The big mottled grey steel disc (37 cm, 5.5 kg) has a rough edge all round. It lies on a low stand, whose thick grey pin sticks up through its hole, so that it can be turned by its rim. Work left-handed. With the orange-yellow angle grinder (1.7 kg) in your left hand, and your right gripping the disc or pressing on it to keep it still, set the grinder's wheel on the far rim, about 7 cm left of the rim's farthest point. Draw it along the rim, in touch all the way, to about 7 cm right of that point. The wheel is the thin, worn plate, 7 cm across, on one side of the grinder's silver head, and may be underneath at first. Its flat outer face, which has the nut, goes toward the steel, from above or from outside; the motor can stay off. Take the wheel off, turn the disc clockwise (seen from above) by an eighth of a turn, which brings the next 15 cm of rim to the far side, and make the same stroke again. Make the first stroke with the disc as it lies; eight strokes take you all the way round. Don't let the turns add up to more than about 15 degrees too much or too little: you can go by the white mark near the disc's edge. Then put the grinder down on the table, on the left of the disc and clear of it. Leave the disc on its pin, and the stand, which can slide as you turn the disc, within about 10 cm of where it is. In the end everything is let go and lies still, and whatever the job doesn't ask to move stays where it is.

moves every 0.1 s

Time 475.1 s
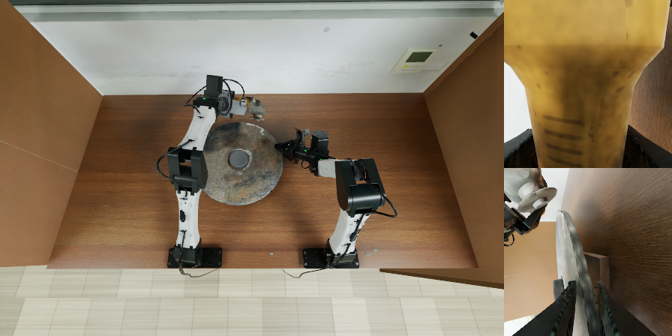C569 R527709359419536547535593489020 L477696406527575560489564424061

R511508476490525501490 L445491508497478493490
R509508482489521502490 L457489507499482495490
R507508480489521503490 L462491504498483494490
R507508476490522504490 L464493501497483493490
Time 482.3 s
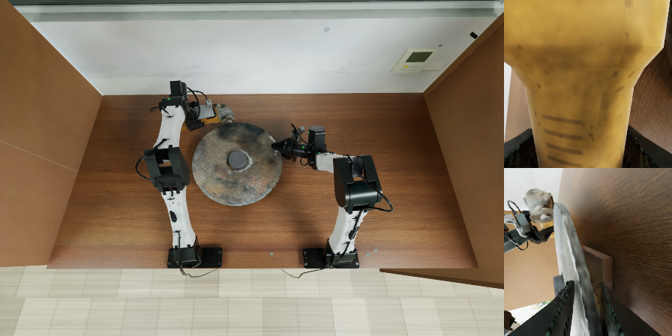C569 R523709360414537535535593488023 L445706393518590540525535410061

L559484519515527501490
L562483516514526501490
L563483514514526501490
L561484510512524501490
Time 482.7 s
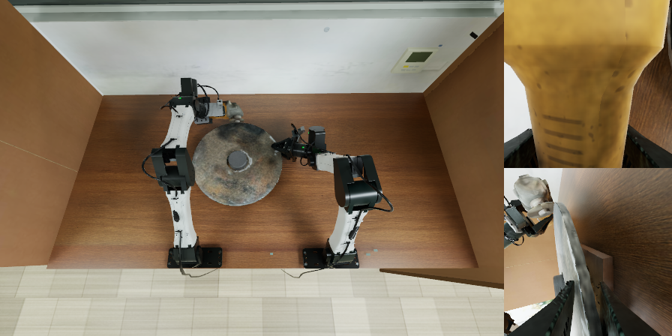C569 R523709360414537535535593488023 L456703400521585548506548413061

L560485508511523501490
L558486504510521500490
L559486503509521500490
L562487500509522500490
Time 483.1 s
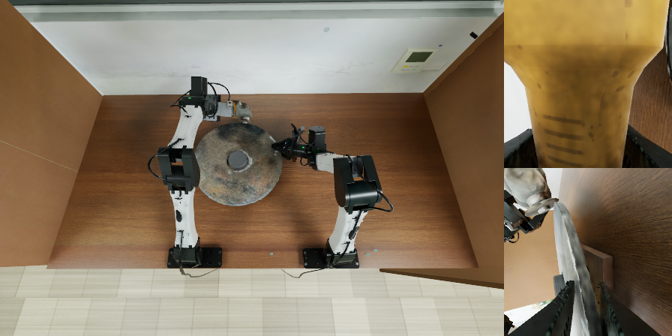C569 R523709359414537535535593488023 L466700402525581553492556418061

L563487498508522500490
R501500502 L565488496508523499490
L566488494508524499490
R501500502 L554485497508519500490
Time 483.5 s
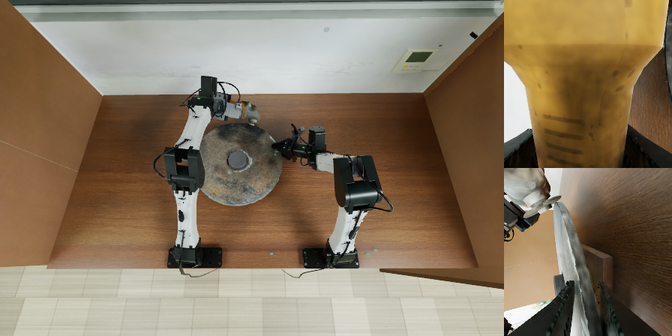C569 R523709359414536535534593488023 L476698403530578555479562424061

R501500502 L541482500508513500490
R501500502 L526477506507505496490
R501500502 L512471511507498492490
R503501501498506499490 L497470516507491490490
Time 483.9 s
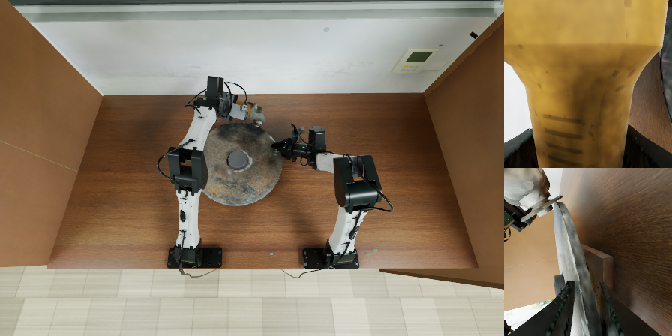C569 R523709359414536535534593488023 L482698403533577555476563427061

R505503499496510499490 L485469520507486490490
R508504494495516499490 L473474518504483491490
R510505488494520498490 L460481515501480492490
R511506481491523499490 L450486512498478493490
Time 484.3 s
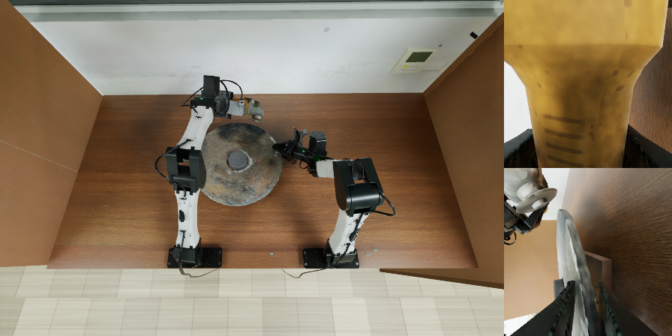C569 R525709358418535546534593489021 L476697405531575558489563423061

R511507477490524500490 L445489509497477494490
R509507482489520501490 L458488508499482495490
R508507482489521502490 L462488506499483495490
R508507480490522503490 L466491502497483494490
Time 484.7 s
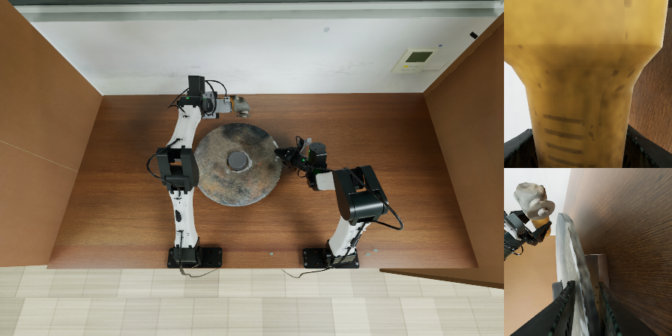C569 R527709353428536560534593485021 L461699405522579556505557418061

R508507479490522503490 L471493499496485494490
R507507476490524504490 L471494497496484494490
R506506472491526505490 L465496496495483495490
R505506477491522506490 L471495498497486496490
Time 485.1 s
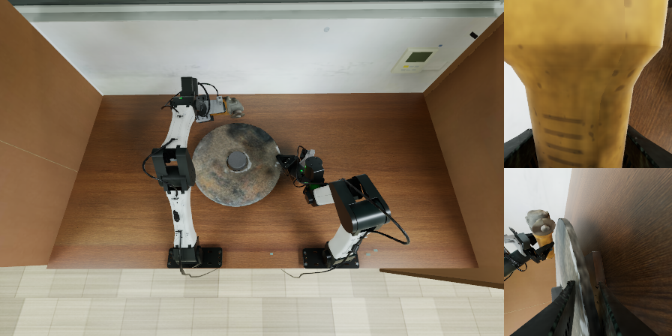C569 R528709346442536573531593478021 L453702401519584550518547414061

R504506475491522507490 L471496496496486497490
R502505472492524508490 L472496497496485497490
R500504466493527509490 L474499492494485496490
R497503464494527510490 L475500491494485496490
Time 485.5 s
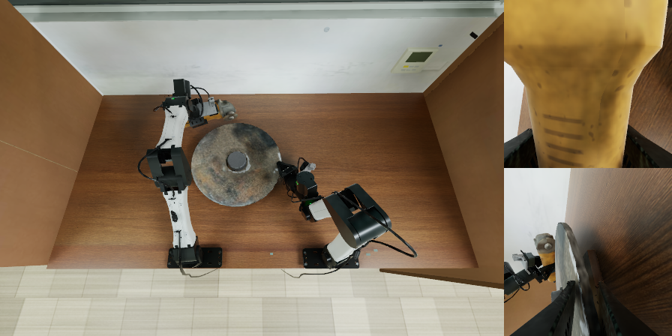C569 R528709338461537585526592472021 L445705396516589544530538412061

R494502465495524511490 L475499493495485496490
R491501467496521512490 L475501490494485496490
R488501469496517512490 L475504486492484496490
R484500471497514511490 L474505484491483495490
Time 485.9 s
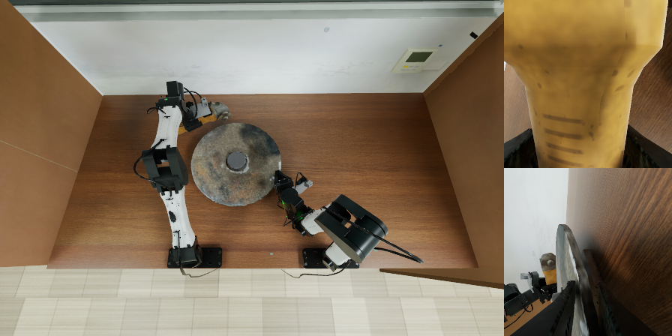C569 R526709329482536592517593467021 L439707392514592537543528414061

R479501474496506510490 L476506482490485496490
R474502476496500508490 L477507480490487496490
R477502483496495508490 L484504489494491498490
R479501488496492507490 L490501497498494499490
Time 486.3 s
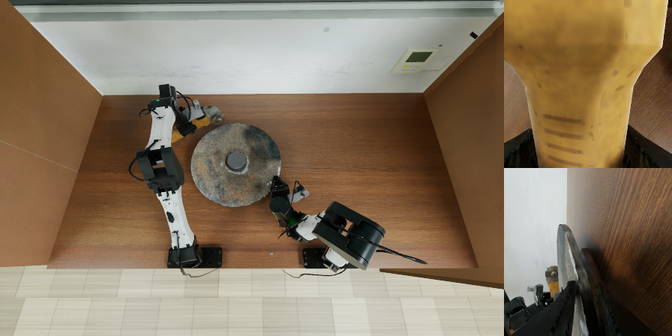C569 R524709324491535593512593466021 L433709386513595530553519417061

R473503489495483505540 L496500500499497500490
R467504488494476504540
R471502495495470502531
R481501502498467498500
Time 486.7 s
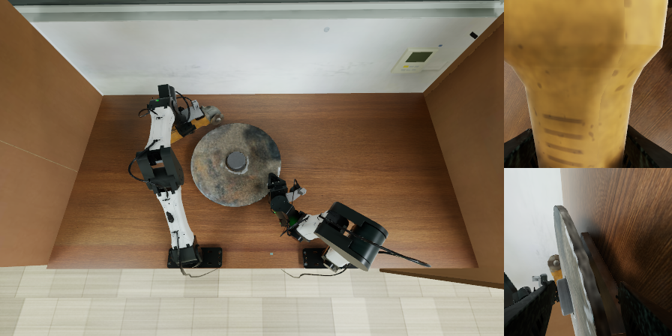C569 R519708325477537590505593463061 L432709386513595529554518418061

R491501508501465495500
R492504506502462492500 L500499502
R492506507503459490500 L500499503
R490506508505458490500 L500499503
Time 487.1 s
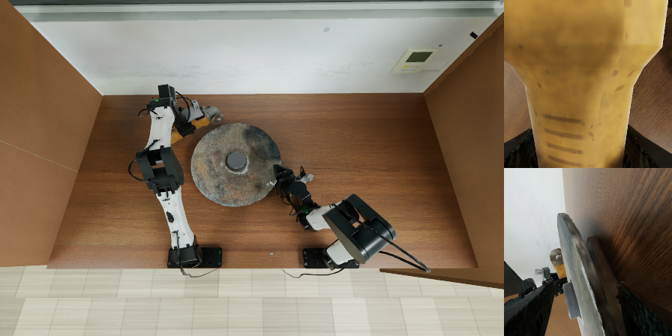C569 R525707333460537584509593463061 L432709385513595529555517418061

R487503512507458491500 L499499503
R484501514508457492500 L499499503
R484501515508457492500 L499499503
R484499515509458493500 L500499503
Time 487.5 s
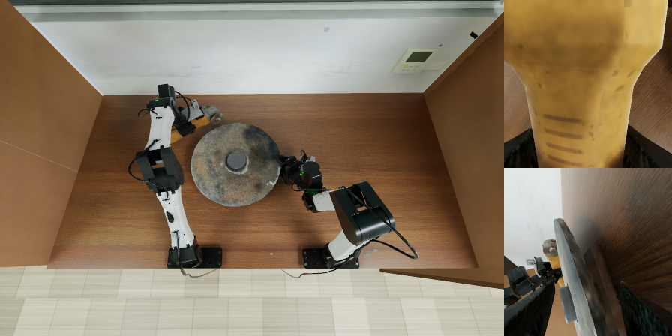C569 R527708344443540572520592465061 L432708386513595529555518418061

R483497515511459495500
R483496514512461497500 L500503500
R484497504512468497500 L500505499
R485498501511470498500 L500505499
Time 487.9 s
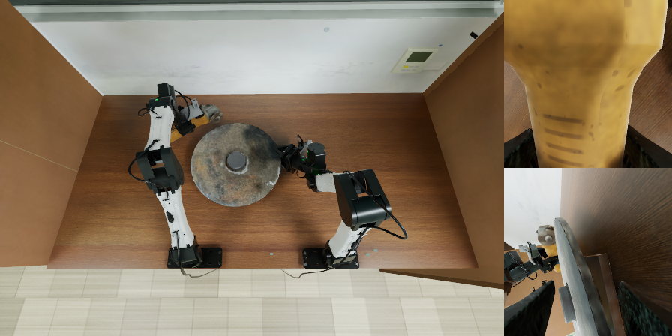C569 R526708352428540557529592472061 L432707386512595530555519418061

R486500501510473498500 L500505499
R489500506511475499500 L500505499
R491499500511478499500 L500504499
R492500498510481500500 L500504499
